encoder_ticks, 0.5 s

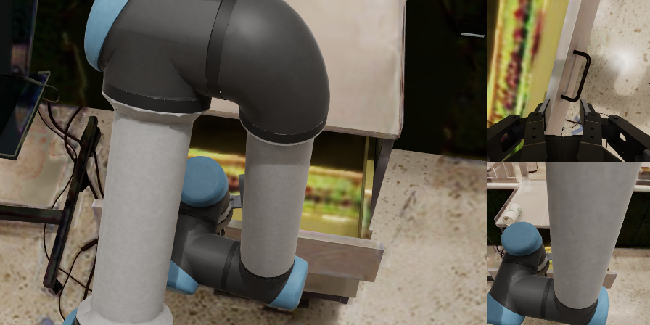R joints -191 -55 152 -205 -87 67, 391 73 701, 31 -1 -95, -93 -20 -31, 36. Camera -247 -56 1764, 59 7 -80, 12 -99 0
-129,1423,3775,-282,1060,2815,36

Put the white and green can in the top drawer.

3,1115,3572,282,1014,2395,70
